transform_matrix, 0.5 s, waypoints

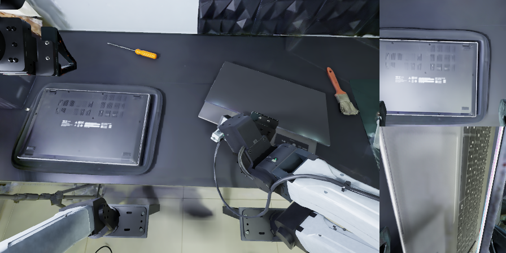R 250 -168 65, 68 -29 -68, 63 -25 74, 85. L 272 277 307, 45 0 -89, 0 -100 1, 98. Camera 57 15 558, 37 0 -93, 2 -100 0
right matrix: 0.384 0.627 0.678 0.250 0.923 -0.255 -0.288 -0.168 -0.008 0.737 -0.676 0.065; gripper: 0.085
left matrix: 0.892 0.003 0.452 0.272 0.006 -1.000 -0.004 0.277 0.452 0.006 -0.892 0.307; gripper: 0.098

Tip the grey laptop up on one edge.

right matrix: 0.383 0.558 0.736 0.255 0.924 -0.221 -0.313 -0.171 -0.012 0.800 -0.600 0.037; gripper: 0.058
left matrix: 0.892 0.003 0.452 0.272 0.006 -1.000 -0.004 0.277 0.452 0.006 -0.892 0.306
